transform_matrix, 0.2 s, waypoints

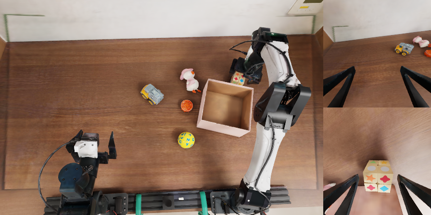R 490 -333 44, 3 8 -100, -42 -91 -8, 84. L 226 241 158, 95 -3 -30, -6 -99 -10, 99. Camera 69 26 794, 36 -1 -93, -3 -100 0
right matrix: 0.909 -0.416 0.026 0.490 -0.417 -0.905 0.079 -0.333 -0.010 -0.083 -0.997 0.044; gripper: 0.084
left matrix: 0.298 -0.063 0.952 0.226 -0.115 -0.993 -0.030 0.241 0.948 -0.100 -0.304 0.158; gripper: 0.099

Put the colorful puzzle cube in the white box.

right matrix: 0.909 -0.416 0.012 0.489 -0.416 -0.906 0.074 -0.333 -0.020 -0.073 -0.997 0.037
left matrix: 0.298 -0.063 0.952 0.226 -0.115 -0.993 -0.030 0.241 0.948 -0.100 -0.303 0.158
